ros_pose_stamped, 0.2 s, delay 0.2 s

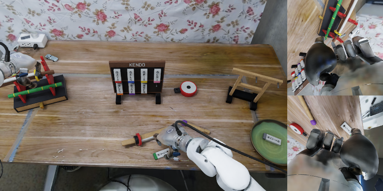R 349 -109 51, -9 24 -97, -94 -33 0, 42, tips 28 -133 248, 28 -185 247, 29 -143 144, 51 -138 138, 63 -148 117. L 570 388 220, 13 19 -97, 99 5 14, 34, tips -45 148 230, -43 192 230, -14 157 133, 6 160 130, 24 168 117. Camera 32 -28 877, 57 0 -82, -1 -100 0
right_pose: {position: {x: 0.3492, y: -0.1090, z: 0.0507}, orientation: {x: -0.808, y: 0.575, z: 0.107, w: 0.075}}
right_gripper: {position: 0.0423}
right_thumb: {thumb_x: 0.0282, thumb_y: -0.1329, thumb_z: 0.2476}
right_index: {index_x: 0.0283, index_y: -0.1854, index_z: 0.2466}
right_middle: {middle_x: 0.0286, middle_y: -0.1428, middle_z: 0.1444}
right_ring: {ring_x: 0.0508, ring_y: -0.1385, ring_z: 0.1377}
right_little: {little_x: 0.0633, little_y: -0.1482, little_z: 0.1170}
left_pose: {position: {x: 0.5696, y: 0.3878, z: 0.2199}, orientation: {x: -0.679, y: -0.725, z: -0.114, w: 0.018}}
left_gripper: {position: 0.0335}
left_thumb: {thumb_x: -0.0445, thumb_y: 0.1478, thumb_z: 0.2299}
left_index: {index_x: -0.0430, index_y: 0.1916, index_z: 0.2295}
left_middle: {middle_x: -0.0141, middle_y: 0.1575, middle_z: 0.1331}
left_ring: {ring_x: 0.0055, ring_y: 0.1599, ring_z: 0.1303}
left_little: {little_x: 0.0235, little_y: 0.1682, little_z: 0.1168}

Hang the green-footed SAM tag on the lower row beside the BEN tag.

right_pose: {position: {x: 0.3492, y: -0.1090, z: 0.0506}, orientation: {x: -0.808, y: 0.575, z: 0.107, w: 0.074}}
right_gripper: {position: 0.0448}
right_thumb: {thumb_x: 0.0282, thumb_y: -0.1330, thumb_z: 0.2476}
right_index: {index_x: 0.0283, index_y: -0.1852, index_z: 0.2466}
right_little: {little_x: 0.0633, little_y: -0.1483, little_z: 0.1170}
left_pose: {position: {x: 0.6101, y: 0.4342, z: 0.1980}, orientation: {x: -0.631, y: -0.773, z: -0.056, w: 0.022}}
left_gripper: {position: 0.0323}
left_thumb: {thumb_x: -0.0446, thumb_y: 0.1477, thumb_z: 0.2299}
left_index: {index_x: -0.0428, index_y: 0.1910, index_z: 0.2294}
